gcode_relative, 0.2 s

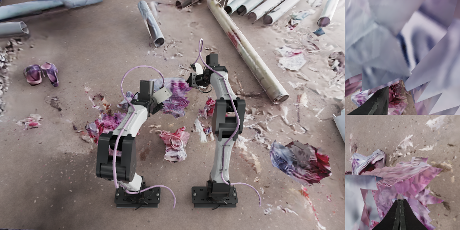R 523 -59 201, 39 64 -66, 30 -77 -57, 0. L 419 97 193, 69 -18 -70, -65 -59 -48, 32. Camera -144 19 915, 55 0 -84, 0 -100 0

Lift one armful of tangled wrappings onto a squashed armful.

T1 G91 G1 X-0.5 Y-0.4 Z0.5 A0.0 B0.2 C0.0 S0.0
T2 G91 G1 X-0.2 Y0.1 Z0.2 A-0.2 B0.1 C0.0 S32.0
